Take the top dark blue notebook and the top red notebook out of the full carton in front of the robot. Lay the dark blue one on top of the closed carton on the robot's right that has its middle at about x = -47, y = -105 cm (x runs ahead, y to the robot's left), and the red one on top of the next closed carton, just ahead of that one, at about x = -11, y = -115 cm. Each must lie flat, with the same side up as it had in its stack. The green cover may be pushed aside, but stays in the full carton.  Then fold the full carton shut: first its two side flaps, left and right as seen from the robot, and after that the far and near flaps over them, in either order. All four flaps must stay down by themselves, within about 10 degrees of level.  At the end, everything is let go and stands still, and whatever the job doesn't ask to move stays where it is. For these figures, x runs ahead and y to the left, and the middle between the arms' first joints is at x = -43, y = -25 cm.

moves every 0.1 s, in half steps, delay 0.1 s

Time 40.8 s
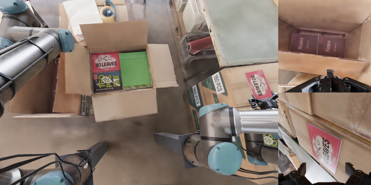C575 R711687301540553574430570488087 L408678343501600496485504599000

R319424562489444517489 L518540503
R295462573485432522477 L544502506
R278494577482422526477 L567474510
R271518573480418527474 L609452518
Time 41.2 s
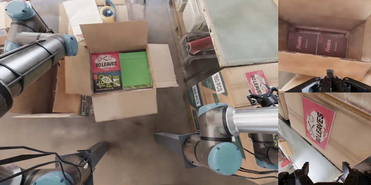C575 R691677308520559578430564470076 L410684343501600496485504599000

R267534571478414529475 L644436525
R268546567475414531473 L672448529
R270552563475412531474 L690464530
R273556562473412530473 L692494528
